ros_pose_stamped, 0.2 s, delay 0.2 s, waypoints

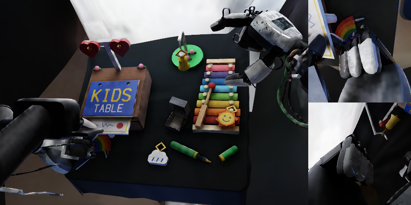R 463 -168 209, -4 93 -37, -83 -24 -51, 100, tips 7 128 76, 5 2 82, 17 73 10, 36 72 1, 51 71 -11. L 348 168 66, 92 -23 -32, -31 8 -95, 5, tips 38 -86 69, 37 -53 72, 22 -73 14, 35 -72 0, 48 -70 -14. Camera -5 -194 724, 53 26 -80, 14 -97 -22
right_pose: {position: {x: 0.4625, y: -0.1679, z: 0.2086}, orientation: {x: -0.737, y: 0.375, z: 0.278, w: 0.488}}
right_gripper: {position: 0.1000}
right_thumb: {thumb_x: 0.0066, thumb_y: 0.1278, thumb_z: 0.0759}
right_index: {index_x: 0.0054, index_y: 0.0023, index_z: 0.0822}
right_middle: {middle_x: 0.0170, middle_y: 0.0734, middle_z: 0.0099}
right_ring: {ring_x: 0.0356, ring_y: 0.0719, ring_z: 0.0007}
right_little: {little_x: 0.0511, little_y: 0.0708, little_z: -0.0106}
left_pose: {position: {x: 0.3484, y: 0.1679, z: 0.0663}, orientation: {x: -0.501, y: 0.641, z: -0.459, w: 0.357}}
left_gripper: {position: 0.0049}
left_thumb: {thumb_x: 0.0383, thumb_y: -0.0857, thumb_z: 0.0690}
left_index: {index_x: 0.0369, index_y: -0.0534, index_z: 0.0716}
left_middle: {middle_x: 0.0222, middle_y: -0.0731, middle_z: 0.0141}
left_ring: {ring_x: 0.0347, ring_y: -0.0722, ring_z: -0.0002}
left_little: {little_x: 0.0482, little_y: -0.0702, little_z: -0.0141}

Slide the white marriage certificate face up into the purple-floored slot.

left_pose: {position: {x: 0.3619, y: 0.1677, z: 0.0653}, orientation: {x: -0.501, y: 0.641, z: -0.459, w: 0.357}}
left_gripper: {position: 0.0140}
left_thumb: {thumb_x: 0.0383, thumb_y: -0.0861, thumb_z: 0.0692}
left_index: {index_x: 0.0369, index_y: -0.0532, index_z: 0.0717}
